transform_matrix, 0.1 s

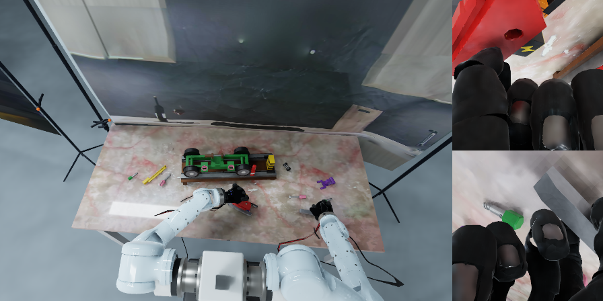R 347 -469 18, 0 0 -100, -98 19 0, 15, tips -24 -129 201, -2 -153 185, -7 -127 125, 12 -123 117, 18 -112 91. L 382 -90 52, -21 -49 -84, 68 -69 23, 0, tips 8 140 202, 14 135 183, 4 121 123, 13 120 110, 29 119 94. Camera -91 -23 1274, 54 3 -84, 5 -100 0
right matrix: -0.186 -0.983 -0.003 0.347 -0.983 0.186 0.003 -0.469 -0.003 0.004 -1.000 0.018; gripper: 0.015; thumb: -0.024 -0.129 0.201; index: -0.002 -0.153 0.185; middle: -0.007 -0.127 0.125; ring: 0.012 -0.123 0.117; little: 0.018 -0.112 0.091
left matrix: 0.698 0.684 -0.213 0.382 0.527 -0.691 -0.494 -0.090 -0.485 0.233 -0.843 0.052; gripper: 0.000; thumb: 0.008 0.140 0.202; index: 0.014 0.135 0.183; middle: 0.004 0.121 0.123; ring: 0.013 0.120 0.110; little: 0.029 0.119 0.094

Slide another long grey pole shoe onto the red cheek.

right matrix: -0.182 -0.983 0.000 0.349 -0.983 0.182 0.000 -0.469 0.000 0.000 -1.000 0.041; gripper: 0.000; middle: -0.007 -0.127 0.124
left matrix: 0.694 0.684 -0.226 0.377 0.533 -0.699 -0.477 -0.086 -0.484 0.210 -0.849 0.042; little: 0.028 0.119 0.094
